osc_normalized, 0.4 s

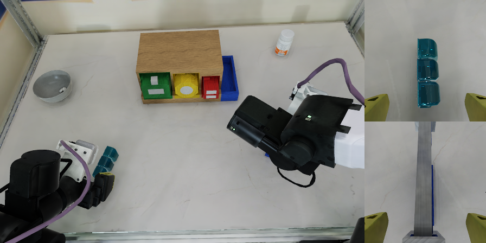R 239 -199 135, 61 -37 -70, -50 -86 2, 71. L 184 250 62, 67 -19 -71, -32 -94 -5, 70. Camera -41 14 619, 54 4 -84, -1 -100 -5

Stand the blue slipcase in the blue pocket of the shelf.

[0.003, -0.001, 0.000, 0.000, 0.005, 0.002, -0.53, 0.000, 0.000, 0.000, 0.000, 0.000, 0.000, -0.53]
